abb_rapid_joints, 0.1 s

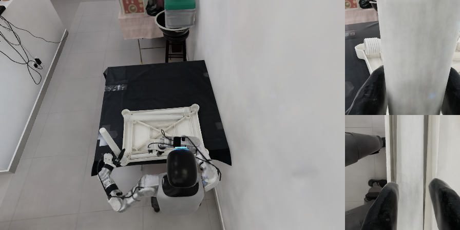R joints -95 -4 81 23 55 65 26, 250 114 72, 3 28 -96, 100 6 5, 30. L joints 14 44 29 18 -50 -11 -59, 242 335 161, 91 -40 -5, -40 -92 2, 38. Camera -186 40 1159, 55 -2 -84, -5 -100 -1
T_ROB_R: MoveAbsJ [-94.7,-3.7,80.6,23.0,54.6,64.5,25.6], vmax, fine, tool0;
T_ROB_R: g_MoveTo 29.6;
T_ROB_L: MoveAbsJ [14.4,44.2,28.9,18.3,-49.8,-11.1,-58.7], vmax, fine, tool0;
T_ROB_L: g_MoveTo 37.5;

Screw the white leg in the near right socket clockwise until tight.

T_ROB_R: MoveAbsJ [-91.6,-2.6,82.4,25.4,52.8,62.2,24.4], vmax, fine, tool0;
T_ROB_R: g_MoveTo 30.2;
T_ROB_L: g_MoveTo 0.0;
